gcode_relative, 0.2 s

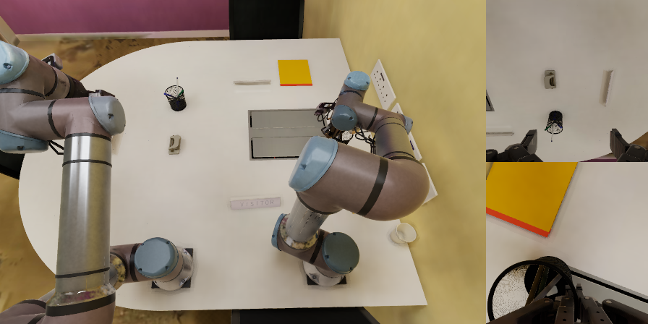R 471 -362 147, -1 0 -100, -34 94 0, 6. L 380 429 476, 49 -1 -87, 3 100 0, 87. Camera -160 11 1043, 51 0 -86, -2 -100 -1

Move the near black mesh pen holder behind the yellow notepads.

T1 G91 G1 X7.8 Y-35.2 Z-10.5 A0.0 B0.1 C-0.9 S0.1
